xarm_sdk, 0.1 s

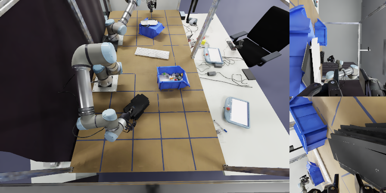R 320 -748 151, 37 80 -47, -48 -27 -84, 28. L 537 697 233, 15 -99 8, 4 8 100, 35. Camera 421 -1131 1018, 0 49 -87, 100 -1 -1
right.set_servo_cartesian([319.7, -748.2, 151.3, -119.5, 16.2, -33.9])
right.set_gripper_position(268)
left.set_servo_cartesian([537.0, 696.6, 233.1, 85.6, 3.0, 8.2])
left.set_gripper_position(343)

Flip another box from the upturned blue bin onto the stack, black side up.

right.set_servo_cartesian([389.1, -646.9, 161.2, -119.3, 33.6, -34.3])
right.set_gripper_position(273)
left.set_servo_cartesian([536.9, 696.6, 233.0, 85.6, 3.0, 8.2])
left.set_gripper_position(345)
